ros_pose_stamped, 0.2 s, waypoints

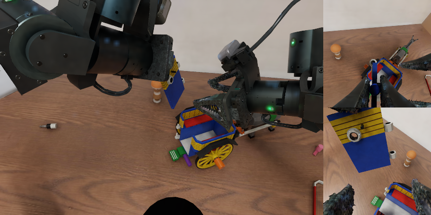R 308 -70 278, 45 78 -43, 88 -47 6, 66. L 316 20 343, 72 -45 -53, -39 -89 24, 11. Camera -25 2 567, 70 4 -71, 9 -100 3
right_pose: {position: {x: 0.3082, y: -0.0705, z: 0.2781}, orientation: {x: -0.716, y: -0.448, z: -0.472, w: 0.251}}
right_gripper: {position: 0.0663}
left_pose: {position: {x: 0.3164, y: 0.0204, z: 0.3428}, orientation: {x: 0.866, y: -0.121, z: 0.443, w: 0.200}}
left_gripper: {position: 0.0108}

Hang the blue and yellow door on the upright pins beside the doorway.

right_pose: {position: {x: 0.3309, y: -0.0985, z: 0.2481}, orientation: {x: -0.826, y: -0.374, z: -0.369, w: 0.204}}
right_gripper: {position: 0.0526}
left_pose: {position: {x: 0.3083, y: -0.0004, z: 0.2828}, orientation: {x: 0.919, y: -0.012, z: 0.374, w: 0.121}}
left_gripper: {position: 0.0000}
